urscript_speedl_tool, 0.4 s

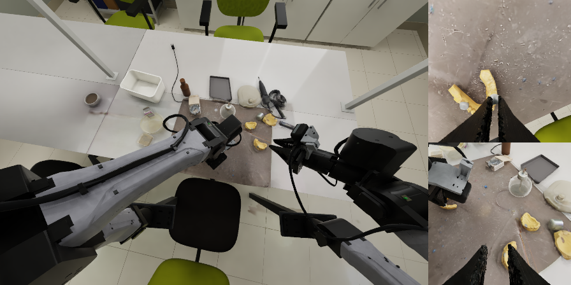R 192 382 102, -65 55 52, 63 1 78, 23. L -20 491 80, -1 100 -1, 66 0 -75, 9. Camera 528, -2 96 28, 100 2 0

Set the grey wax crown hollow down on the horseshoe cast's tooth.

speedl(in_tool([0.000, 0.000, 0.000, 0.00, 0.00, 0.00]), a=5) # right
rq_move(191) # right
speedl(in_tool([0.000, -0.001, 0.000, 0.00, 0.00, 0.00]), a=5) # left
rq_move(238) # left
